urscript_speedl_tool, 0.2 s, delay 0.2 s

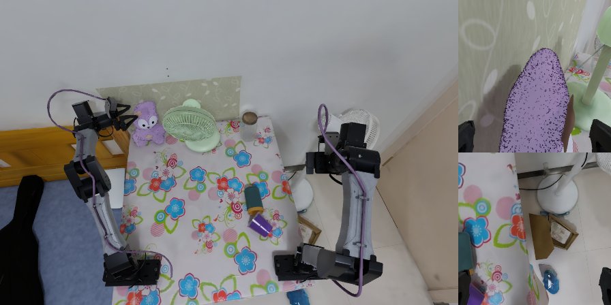R 310 706 400, -2 88 47, 100 1 1, 90. L -430 811 719, 81 14 56, 58 -11 -81, 79. Camera 1312, 0 85 53, 100 0 0

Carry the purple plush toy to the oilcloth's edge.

speedl(in_tool([0.000, 0.000, 0.000, 0.00, 0.00, 0.00]), a=5) # right
rq_move(0) # right
speedl(in_tool([-0.005, -0.001, -0.001, 0.00, 0.00, 0.00]), a=5) # left
rq_move(33) # left
